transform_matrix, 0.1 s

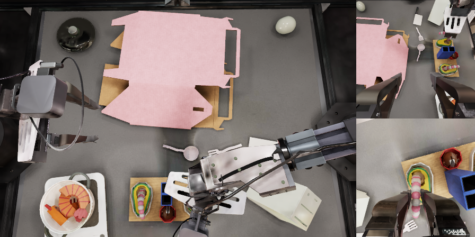R -141 -51 102, -21 2 -98, 26 97 -4, 13. L 0 149 253, 0 -64 -77, -100 1 0, 47. Camera -107 -8 698, 24 1 -97, -1 -100 -1
right matrix: -0.942 0.259 -0.212 -0.141 0.261 0.965 0.021 -0.051 0.210 -0.036 -0.977 0.102; gripper: 0.013
left matrix: -0.007 -1.000 -0.005 0.000 -0.769 0.008 -0.639 0.149 0.639 -0.001 -0.769 0.253; gripper: 0.047

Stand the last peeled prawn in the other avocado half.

right matrix: -0.938 0.269 -0.220 -0.138 0.270 0.962 0.028 -0.046 0.219 -0.033 -0.975 0.104; gripper: 0.000
left matrix: -0.008 -1.000 -0.003 0.000 -0.763 0.009 -0.646 0.147 0.646 -0.003 -0.763 0.255; gripper: 0.048
